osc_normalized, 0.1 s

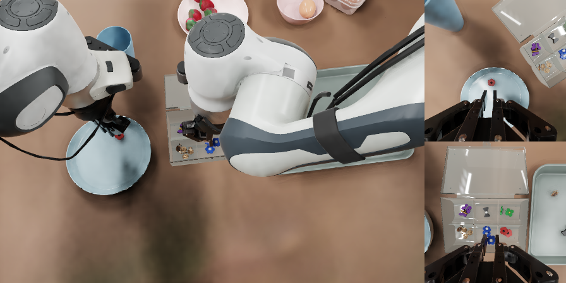R 381 37 56, -1 -1 -100, 0 -100 1, 20. L 428 257 78, 0 0 -100, -60 -80 0, 16. Camera 110 74 750, 36 -4 -93, -13 -99 -1

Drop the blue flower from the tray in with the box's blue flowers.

[-0.002, -0.002, 0.002, 0.000, 0.000, 0.000, 1.00, 0.000, 0.000, 0.000, 0.000, 0.000, 0.000, 0.64]
